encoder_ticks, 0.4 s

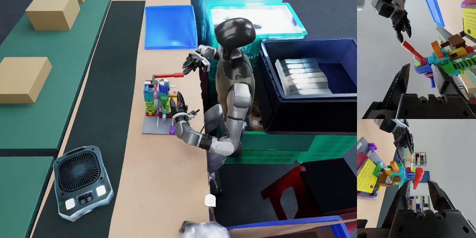R joints 17 -34 -29 -35 -18 -53 30, 193 -106 225, 60 80 1, 0 -1 100, 34. L joints -21 43 -12 -9 90 -45 42, 236 16 181, 17 -96 21, 60 -7 -80, 45. Camera 260 737 948, -3 -61 -79, -100 5 0
2241,1662,1720,1653,1842,1448,2385,34,1810,2534,1911,1950,3072,1532,2529,45

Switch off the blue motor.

2158,1687,1815,1604,1784,1563,2417,34,1810,2534,1911,1950,3072,1532,2529,45
